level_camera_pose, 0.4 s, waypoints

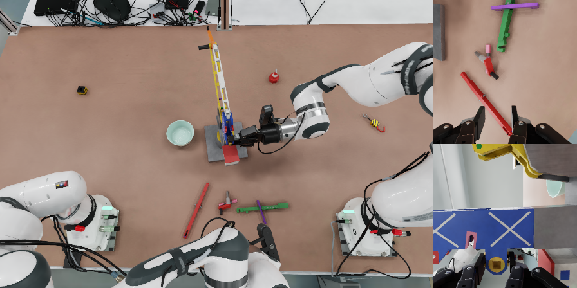R 32 869 366, -98 0 -19, 0 100 -2, 35. L 16 916 46, -26 87 41, 29 48 -83, 38. Camera 1060, -2 93 38, 100 3 0
R508717341402500481500600498035 L504729262474587541529548417038

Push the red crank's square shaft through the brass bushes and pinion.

R508717341402500481500600498000 L509750273472551581545582464038
